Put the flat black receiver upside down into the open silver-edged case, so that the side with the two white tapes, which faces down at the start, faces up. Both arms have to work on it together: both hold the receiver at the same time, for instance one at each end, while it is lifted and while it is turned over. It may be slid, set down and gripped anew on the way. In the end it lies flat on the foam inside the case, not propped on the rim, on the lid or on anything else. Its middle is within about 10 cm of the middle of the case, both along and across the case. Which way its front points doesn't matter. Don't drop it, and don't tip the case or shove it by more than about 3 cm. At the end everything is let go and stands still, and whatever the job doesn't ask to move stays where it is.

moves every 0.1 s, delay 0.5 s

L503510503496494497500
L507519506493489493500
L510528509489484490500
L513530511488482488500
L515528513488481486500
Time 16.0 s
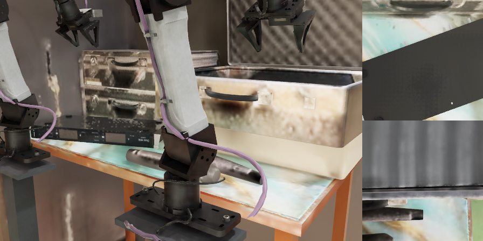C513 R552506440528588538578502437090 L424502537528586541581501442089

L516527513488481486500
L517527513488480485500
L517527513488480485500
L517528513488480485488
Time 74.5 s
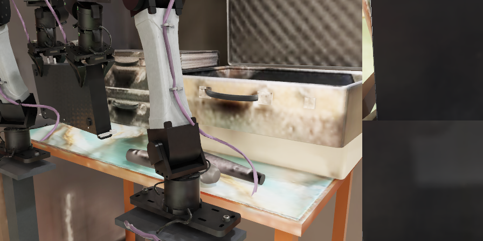C513 R440528476486593535577488562048 L393525531491596525575490565047

R496477510513502503490 L513476502510502492490
R495477511513502504490 L513477503510502492490
R495477511513502504490 L513477503510502492490
R495477511513502504490 L513477503510502492490
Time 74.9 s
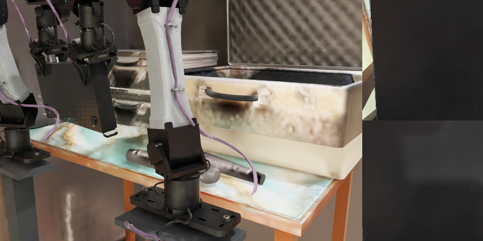C513 R443526475489592537577485562048 L396524530494596526575486565047

R495477511512502504490 L513476503510502492490
R495477511512502504490 L513476503510502493490
R494477511512502504490 L512477503509502493490
R494478511512502504490 L511478503509502493490
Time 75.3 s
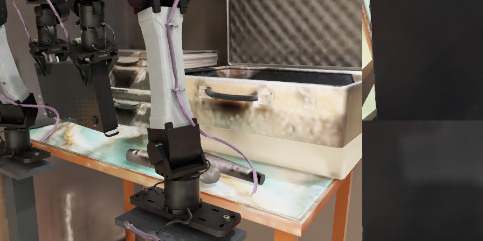C513 R443526474489592537577484562048 L397524529495596527575486565047

R493478511512502505490 L511478503509502494490
R493478511512502505490 L511478503509502494490
R493478511512502505490 L511478503509502494490
R492479512512502505490 L510478503509502494490
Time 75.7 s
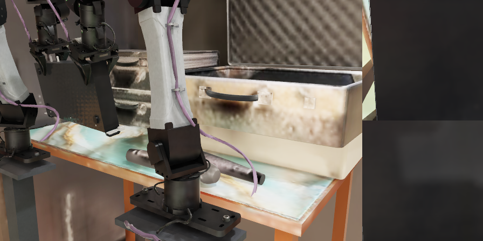C513 R444526474490592538576483562048 L397524529496596527574485565047

R492479512512502505490 L510478504509502494490
R492480512511502505490 L509479504508502494490
R491481513511502506490 L508482503507502495490
R491482513510502506490 L508483504507502495490
R491482513510502506490 L508483504507502495490
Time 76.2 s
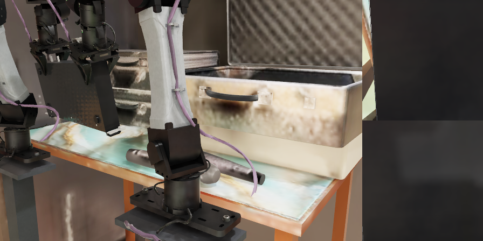C513 R444526474490592538577483562048 L397523529496596527574484565047

R491482513510502506490 L508483504507502495490
R491482513510502506490 L508483504507502495490
R491482513510502506490 L508483504507502495490
R491483512510502506490 L508485503506502495490
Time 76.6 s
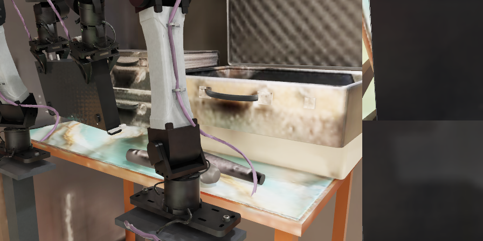C513 R445525474491591539576481562048 L398522529497596529574483565047

R490485512508502506490 L508489503505502496490
R490489511506501507490 L507495503503502496490
R489491511505501507490 L506498503502502497490
R489491511505501507490 L506498503502502497490
R489491511505501507490 L506498503502502497490
R489491511505501507490 L506498503502502497490
